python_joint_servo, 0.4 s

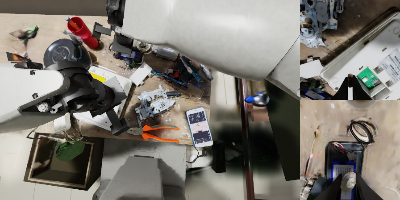R joints -65 -19 98 74 -35 -48 32, 579 92 33, 6 24 -97, 99 -10 3, 19. L joints 47 47 -82 -122 -37 18 84, 361 82 116, 2 0 -100, -56 83 -1, 6. Camera 328 -53 514, 10 5 -99, 7 -100 -4
right.servo_j([-1.130, -0.329, 1.715, 1.297, -0.603, -0.831, 0.554])
right.gripper.move(0.019)
left.servo_j([0.825, 0.827, -1.433, -2.122, -0.638, 0.310, 1.468])
left.gripper.move(0.006)

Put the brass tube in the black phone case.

right.servo_j([-1.118, -0.331, 1.711, 1.304, -0.603, -0.839, 0.557])
right.gripper.move(0.000)
left.servo_j([0.858, 0.835, -1.454, -2.125, -0.623, 0.323, 1.456])
left.gripper.move(0.000)
